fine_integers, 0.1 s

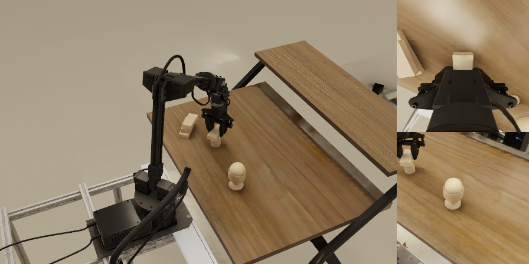R 259 174 59, 1 0 -100, 53 -85 0, 30. Camera -220 -685 869, 34 69 -64, 90 -44 0
25937,17428,5913,30194,8618,138,2963

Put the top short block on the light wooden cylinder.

25739,17750,5305,30185,8732,-104,2132
